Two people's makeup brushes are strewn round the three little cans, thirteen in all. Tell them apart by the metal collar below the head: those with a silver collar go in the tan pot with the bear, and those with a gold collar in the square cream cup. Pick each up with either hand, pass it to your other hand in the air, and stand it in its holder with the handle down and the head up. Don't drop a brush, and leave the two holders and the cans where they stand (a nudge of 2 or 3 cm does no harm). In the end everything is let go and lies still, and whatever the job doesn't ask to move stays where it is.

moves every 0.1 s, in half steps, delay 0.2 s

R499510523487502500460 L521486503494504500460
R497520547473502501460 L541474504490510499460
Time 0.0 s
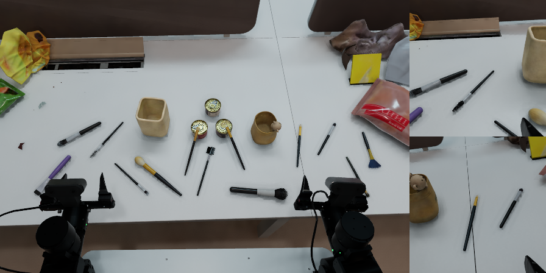C563 R572685317501530595599510496088 L420681319495519598600507504088

R496514563472504502460 L549462505489512498470
R494502569478504505477 L546464505487510500490
R494506566475504505489 L541470504486510498500
R496508560473504503500 L537472503486510498500
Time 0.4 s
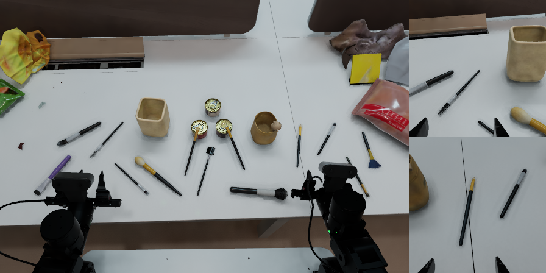C563 R572691325503551586599508492035 L429676319503527596600507495045

R497510553470502504500 L533476502486510498500
R496514544469502502500 L533478502486510498500
R496518536466502503500 L531482500486510498500
R497518531465504501500 L528484501486512498500
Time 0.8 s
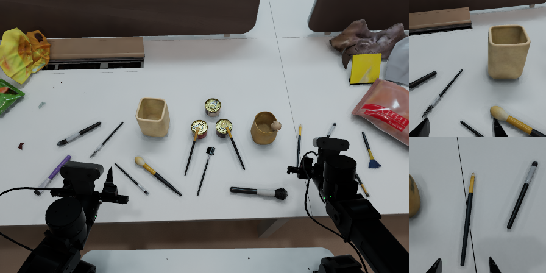C563 R571693336503567574599508489033 L436671320510536593599506487045

R498516527463504503500 L526484501486512498500
R499516523462504502500 L527486499486514498500
R498516517462504502500 L524486500486514498500
R498516514462504502500 L523488498484514500500
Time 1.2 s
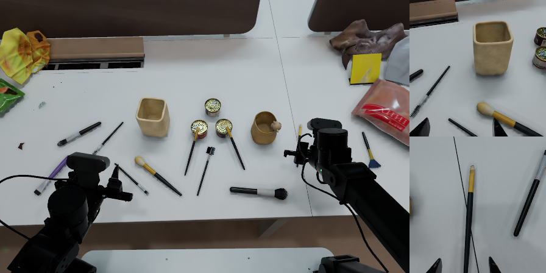C563 R571695342504580560599506485033 L440669320515543589598505481045

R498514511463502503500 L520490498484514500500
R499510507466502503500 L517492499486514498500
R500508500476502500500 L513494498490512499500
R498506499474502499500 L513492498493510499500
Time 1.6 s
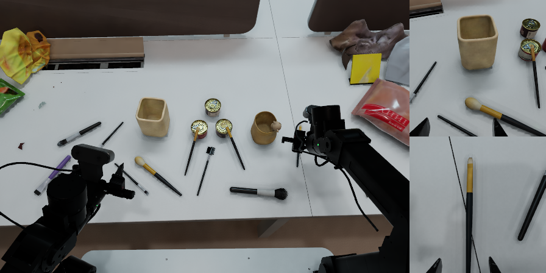C563 R570698346504592539598504482033 L443667320523552582596501473045

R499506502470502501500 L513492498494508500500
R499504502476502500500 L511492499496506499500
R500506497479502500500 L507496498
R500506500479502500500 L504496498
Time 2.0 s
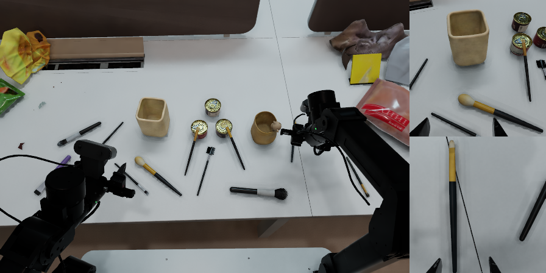C563 R570699348504597525598501480033 L445666320526556579595499469045

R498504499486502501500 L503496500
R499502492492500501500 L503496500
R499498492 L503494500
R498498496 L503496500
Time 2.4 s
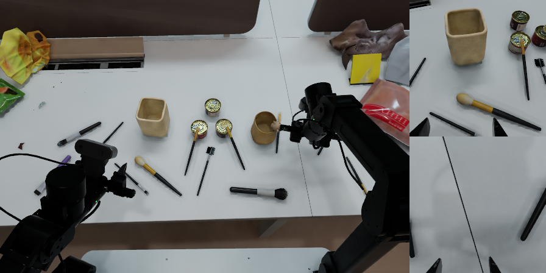C563 R570700349504599517598500479033 L445666320527556578595499469045

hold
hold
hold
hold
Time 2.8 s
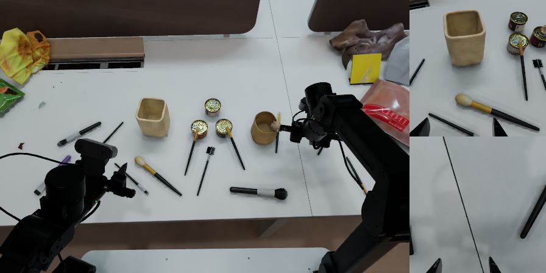C563 R570699348504599516598500479033 L445665320527556578595499468045

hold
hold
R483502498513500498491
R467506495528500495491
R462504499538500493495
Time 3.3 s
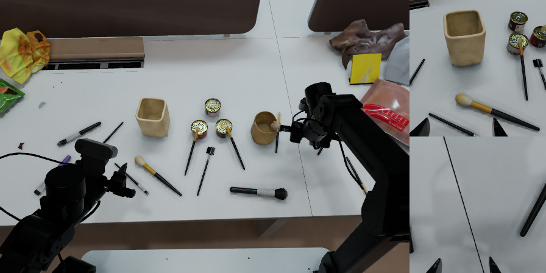C563 R569700348504598517598500480030 L445665320527556578595499468045

R467498508543502492500
R474496512543504492500
R475496510541504493500
R478494513542504491500
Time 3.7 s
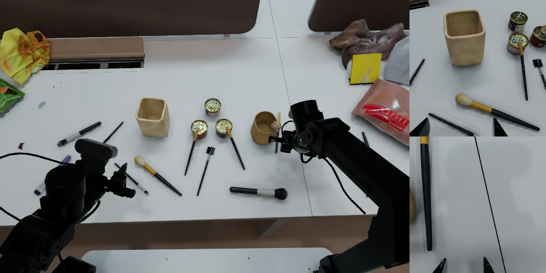C563 R562702346507593535598500482025 L445666320527556578595499468045

R480494512543502492500
R482492511543502492500
R487488512542504494500
R492486512530504496500
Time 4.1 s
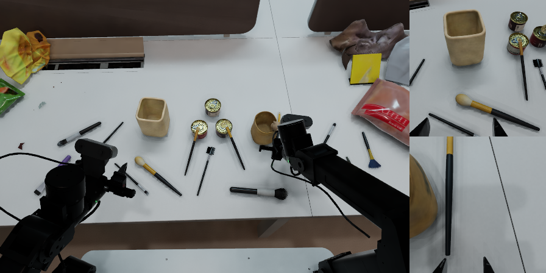C563 R557703345511581558598499483025 L445666320527556578595499468045

R495486512530504496500
R492490509535502496500
R495492506528502495500
R494486510527504497500
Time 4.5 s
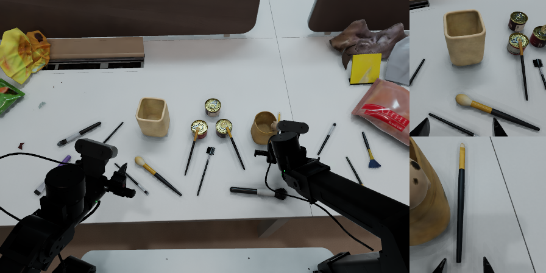C563 R554703346513570571598500483025 L445666320527556578595499468045

R493488508525504495500
R498492506517502496500
R502490507510502498500
R505492507506504500500
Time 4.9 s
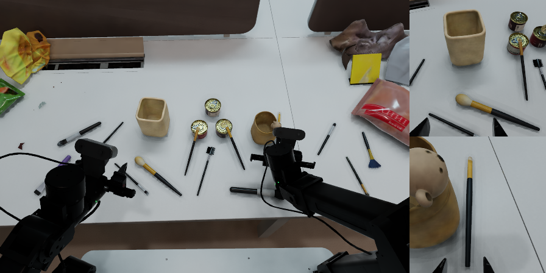C563 R552703346514560578599500483025 L445666320527556578595499468045

R506494502506504500500
R506494502
R505494504
R503496503
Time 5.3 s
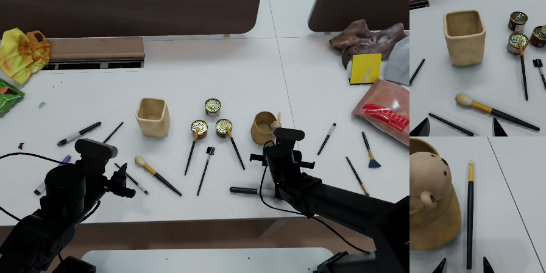C563 R553702347514559579598500482025 L445666320527556578595499468045

hold
hold
hold
hold
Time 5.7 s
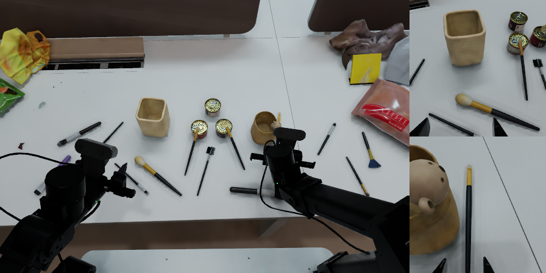C563 R553702347515558580598500482025 L445666320527556578595499468045

R502504504
R502510507
R502512510
R501512511
R499512510
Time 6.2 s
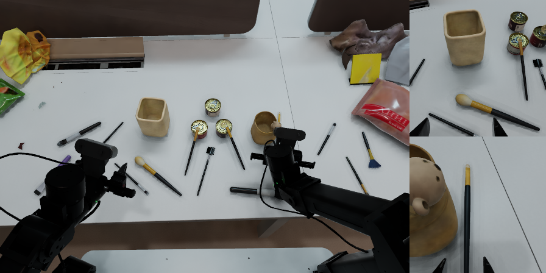C563 R553703348516558580598500481025 L445666320527556578595499468045

R498512511
R497510510
R497510510
R497510510
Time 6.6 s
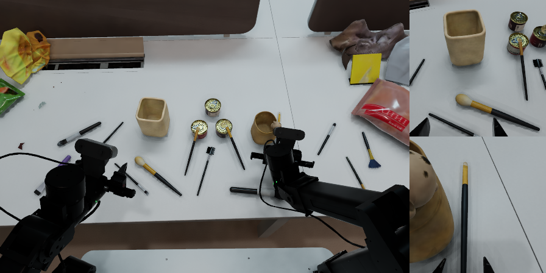C563 R554706349516558580598499480025 L445665320527556578595499468045

R497512510
R497512510
R497512510
R497512510
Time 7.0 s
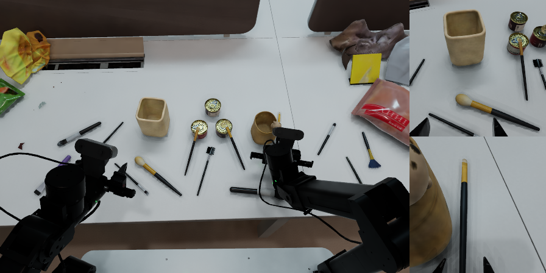C563 R554708350516558580598499480025 L445665320527556578595499468045

R497512510
R496512507
R495512506
R496514505
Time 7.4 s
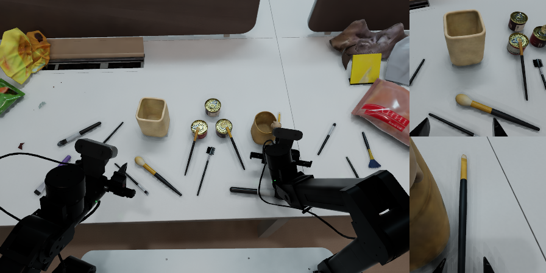C563 R554710351516558580598499480025 L445665320527556578595499468045

R497516503
R497516503
R497522497
R500500500500500500500
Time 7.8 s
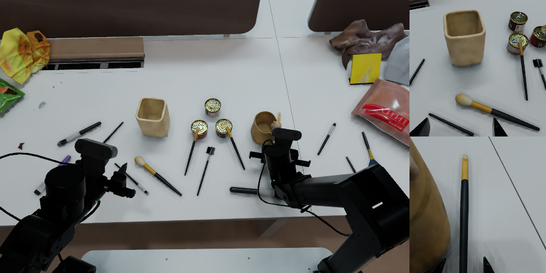C563 R554712353516556581598501480025 L445665320527556578595499468045

R500500500500500500500
R500504497
hold
R500502500500500500474
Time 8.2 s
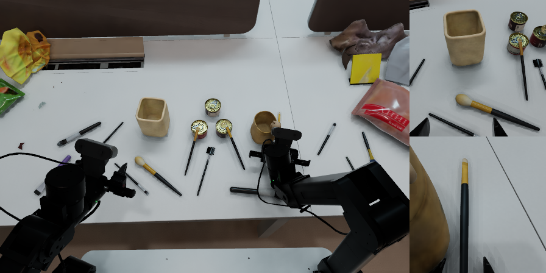C563 R554712354517555582598501479025 L445665320527556578595499468045

R500502500500500500474
R500502500500500500487
hold
hold
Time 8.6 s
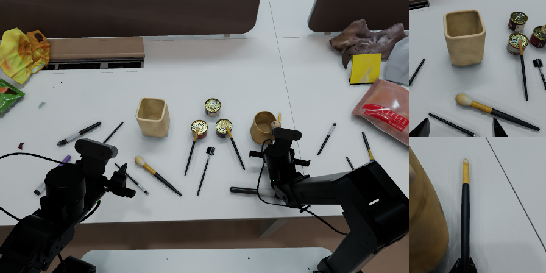C563 R554712354517555582598501479005 L445665320527556578595499468045

hold
R501488498
R504474498
R519436490
R534404485
R534390482
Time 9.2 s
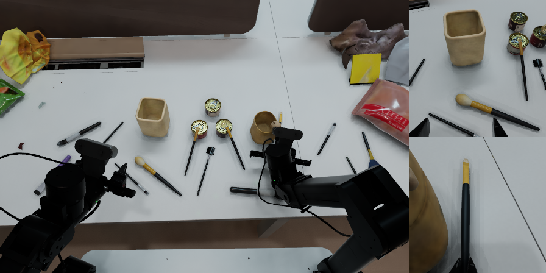C563 R555709353517555582598501479005 L445665320527556578595499468045

R524398481
R512442486494496498496
R505482494494498498496
R500504497
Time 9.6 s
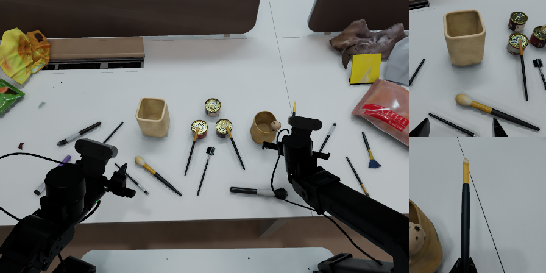C563 R561688350517553583598502479005 L445665320527556578595499468045

hold
R497492503
R497492503
R499494502
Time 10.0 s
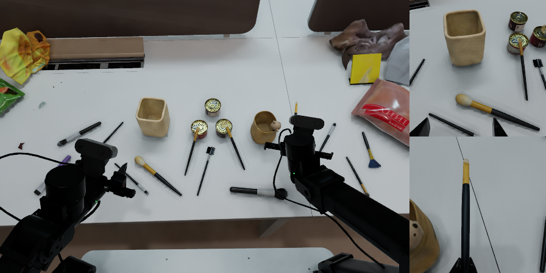C563 R561689350517556581598500479005 L445665320527556578595499468045

hold
hold
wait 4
R497474500505488507496 L521494513497504492500
R492450501511476512496 L542488528496508483500
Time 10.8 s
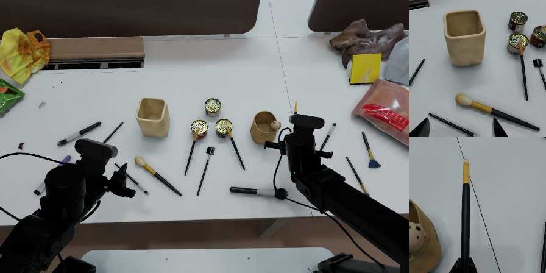C563 R561688350517555582598500479005 L445665320527556578595499468045

R479438500514468515496 L557482535494510476500
R467446498512466513496 L559480535494510474500
R453458497510466513496 L559480535492510472500
R444464497511466515496 L559480535492512472500
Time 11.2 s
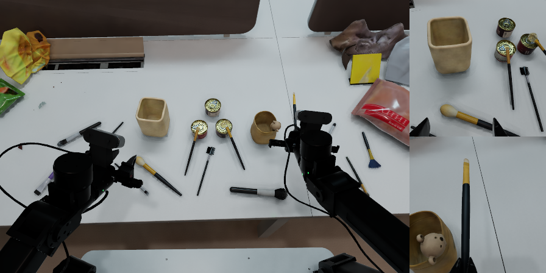C563 R559679350501550587599509493005 L452664325535556575593490464045

R434474497513466516496 L559478535492512472500
R430476498515466516496 L558478534494510474500
R429484497515466516496 L558478534494510474500
R430488498515468516496 L559480532492512472500
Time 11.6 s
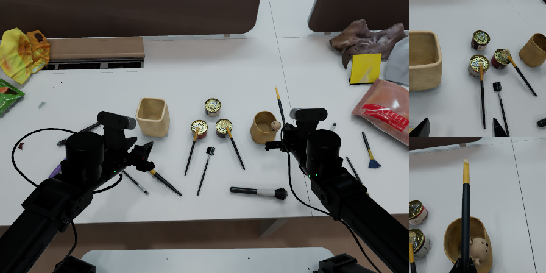C563 R547672349476542588597519518005 L464661333549553569587472460045

R432492497515466516496 L561480534492512472500
R436490498515466516496 L559478532492512472500
R442490497515466516496 L559476532491512474500
R446490496515466516496 L559476532491512474500
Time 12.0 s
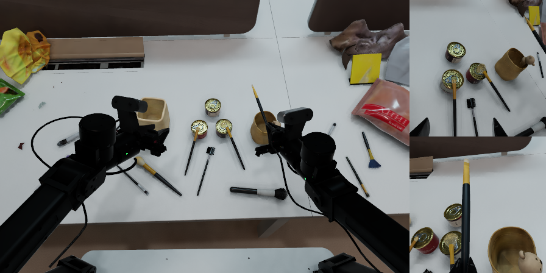C563 R536671349457533584590525536005 L473659340560549564580458457045

R451490495515466516496 L555480528494512474500
R457490495517468517496 L552482526494510474500
R461490496516468519496 L549482523492512472500
R466490494516466519496 L547484522492512472500
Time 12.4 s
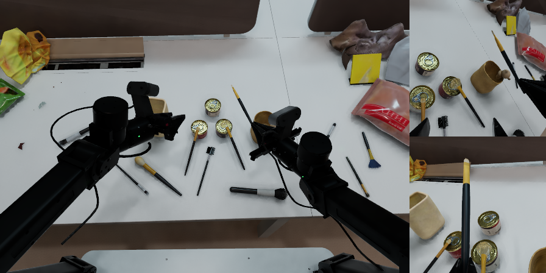C563 R527670349438521576578529556005 L483656346570542558570445455045

R468490494514466517496 L541490517491512474500
R470488492517466517496 L537492516492512475500
R471488494517466517496 L534492513492512475500
R477488493517466517496 L532494512494512474500
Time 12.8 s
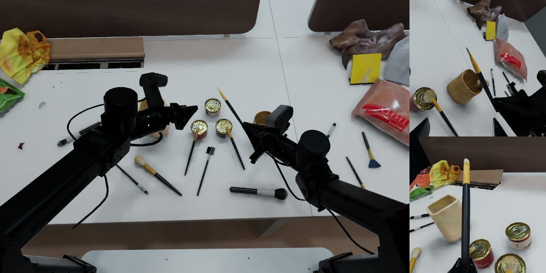C563 R521670348422509563562531572005 L491655351579533551558432455045

R480488493516466519496 L529494509496508483500
R481490492514466517496 L525496508498504490500
R482490490512472513496 L523498507
R487492491509480511496 L519500506
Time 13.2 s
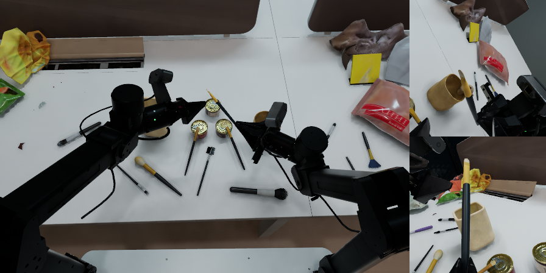C563 R516669348410493543539529587005 L497655354585525546547424455045

R491494495506488508496 L512500505
R497498497502494504496 L512498505501500498486
L513498506501500498486
L511498502500500500492
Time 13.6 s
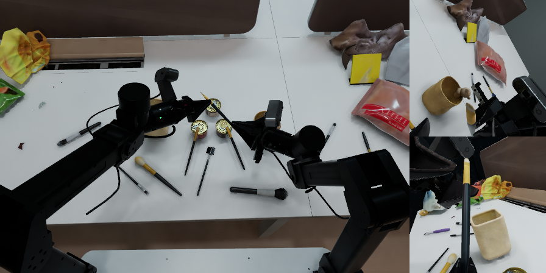C563 R514668347407487534530527592005 L499656355586524546546424455043

L509498502
R501504498 L510500503
L509504502500500500467
L506502500500500500467
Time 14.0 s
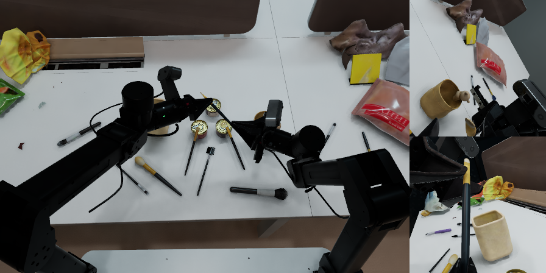C563 R514667347407487533529527592005 L501656356585524546546424454032

L503498500500500500481
L497502503497498500494
L497502503497498500495
L496504502497498500495
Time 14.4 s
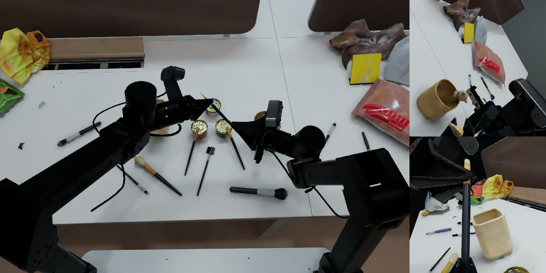C563 R514668347407487533529528592005 L502655356586523545545424453006

L499502502
L499502502
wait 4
R500498500501500498521
R500498500501500498521
R523502491500500500516
R544510485 L505496494
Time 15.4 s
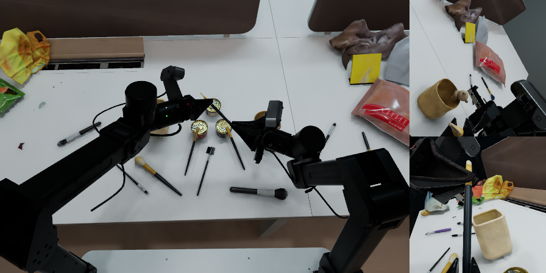C563 R514668347407487533529527592015 L502656356585525546546423456006

R545506491489504488508 L483486501507498511495
R528502501481508476508 L461476509512492523495
R508526509472512468505 L444468516515486534495
R495556515466514463500 L439468519516484537495
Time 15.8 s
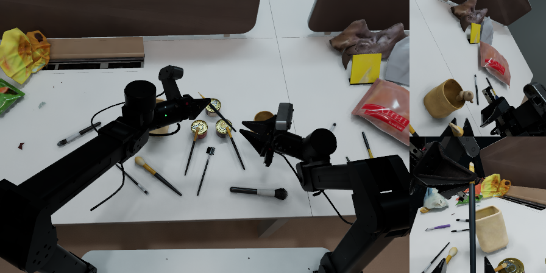C563 R521666345407492535532526591031 L499655357582529549552427456006

R493566515466516463500 L438478518514484539495
R494562510469516463500 L438482518513484537495
R498556506472514462500 L435484518513484537495
R499552504472514462500 L435486518513484537495
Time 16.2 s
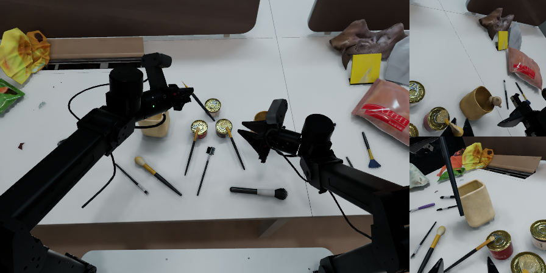C563 R519674347411519542546533582031 L487650362569541560571445456006

R503548503472514462500 L435490518514484539495
R503546500470514464500 L435492518514484539495
R504542498470514464500 L433498519513484537495
R505540497472514462500 L432500521514484536495
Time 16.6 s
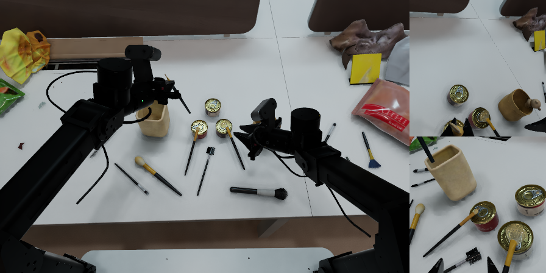C563 R519681348422544544560533573031 L476648365551550569586466461006

R507542495470514461500 L432506521514484536495
R508542494469516463500 L433508519514484539495
R509540492469516463500 L449528517508488531495
R511536491469516463500 L464544514502494523495
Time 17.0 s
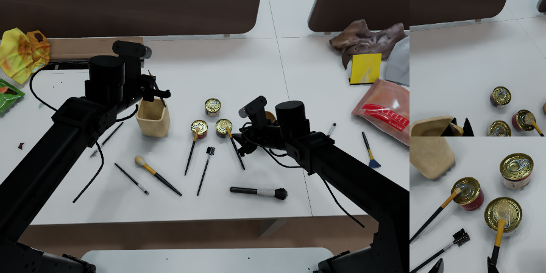C563 R518686349438566542572528563031 L463649370532554578594489469006

R511534491469516463500 L484554513495498512495
R512532489469516463500 L495560512492500506495
R513530488469516463500 L501558508492500503495
R513528485469516463500 L501554508493500502495
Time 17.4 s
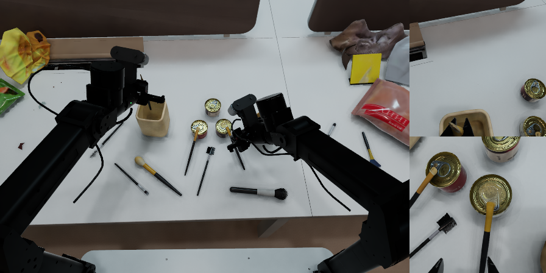C563 R519690349457583535582520553031 L459659371524559577596498471006

R514526483469516460500 L502546507494500500507
R516524485469516460500 L502544507494502500500
R517524483472514465500 L502538507494502500500
R518524482475514468500 L503536505494502500500
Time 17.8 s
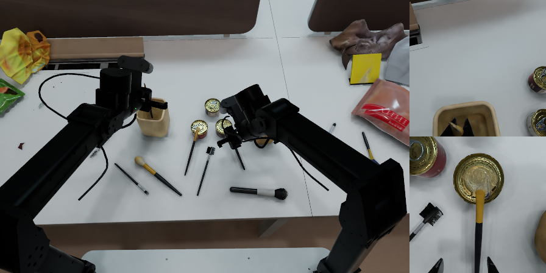C563 R518694349479595523589509544031 L459669372523563574596498472006

R516514485481508479500 L502532504494500500500
R515508486489504488500 L503530503494502500500
R513502488494504492500 L502526504
R511502491495504493500 L500526503497500500500
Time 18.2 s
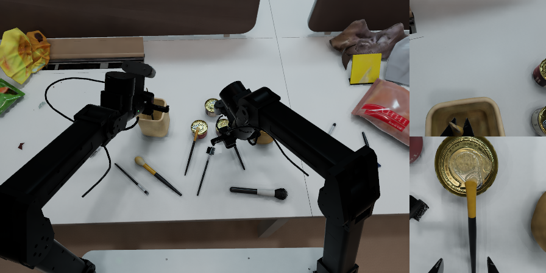C563 R519696348491598515592502540031 L459675373523567571596497471006

R511502491495502496500 L500524503497500500500
R509504492495502496500 L502520501
R508504494 L502512501497500500500
R507502495 L500512503
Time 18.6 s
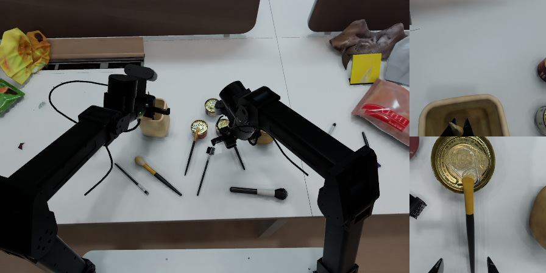C563 R520696348492599515592502539031 L459679373523568569596497471006

R504502498 L500514503
L502508501
L502508501498502499500
L502512501
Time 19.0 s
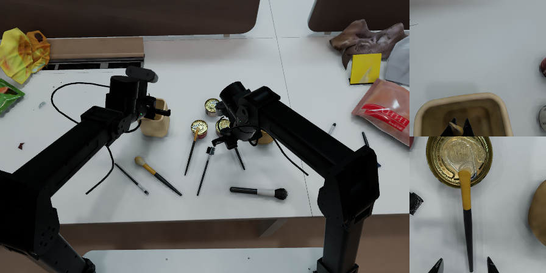C563 R521696347493599514592501538031 L459682374522569569596497472006

L502510501
hold
hold
hold
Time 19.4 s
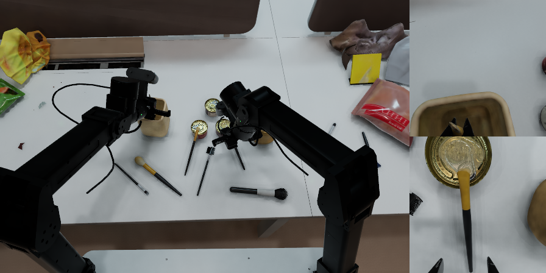C563 R521696347493599514592501538031 L459683374523570568596496471006

hold
hold
R498522499 L500500500499500502514
R498546499 L500500500499500502514
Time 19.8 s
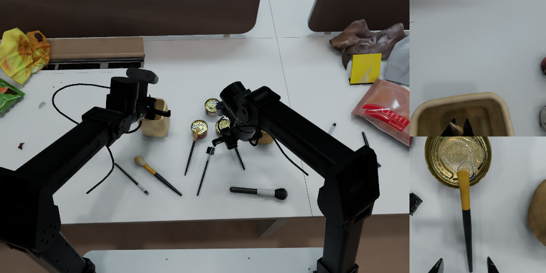C563 R521696347493599514592501538031 L459683374523570568596496471006

R497558503 L500500500499500502510
R495558509502498501500
R495540512
R494526510
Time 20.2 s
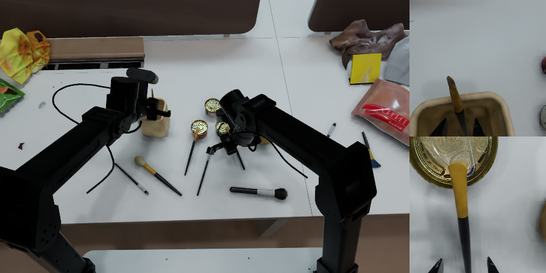C563 R521706346494599512593501538031 L459683374523570568596496471019

R493510508
R496504505
R497500500502498501468
R497500500502498501468
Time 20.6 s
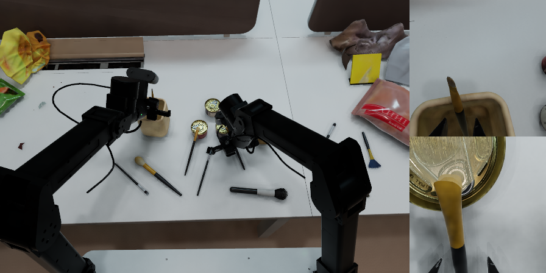C563 R521710348494599513593501538031 L459683374523570567596496471019

R497498503502498501481
R497498503502498501494
R497498503502498501494
R497498503502500501494
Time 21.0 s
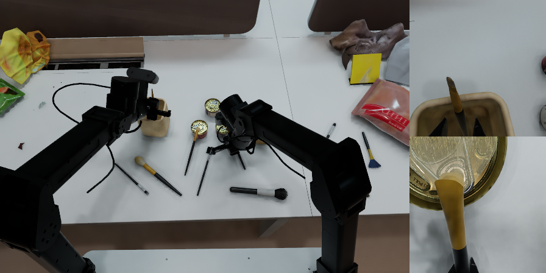C563 R521710347494599513592501538006 L459683374523570567596496471019

R497484500 L495488485
R499470502 L491478471
R498432499 L480454441
R500400497 L472438418
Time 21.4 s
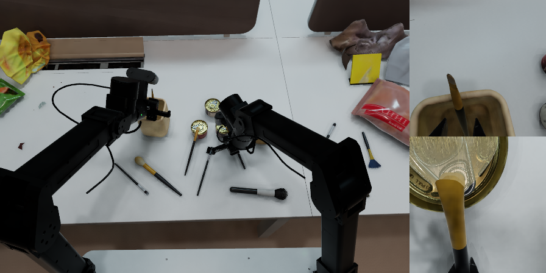C563 R521709348494599513592501539006 L459682372523570567596496471019

R501428493 L480458443
R503472490 L491488477
R505502488495500496494 L497510492
R504504493 L498508496
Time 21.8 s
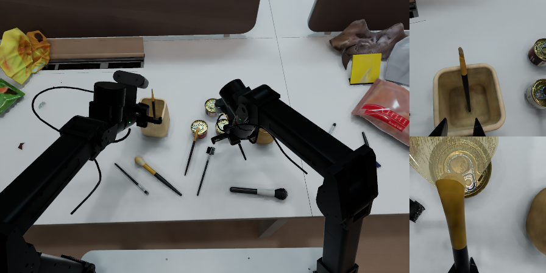C563 R520696349493599515592501539006 L455673362523569568596496471020

R502502494 L498504499
R502502494 L498504499
R501502496 L498504499
hold
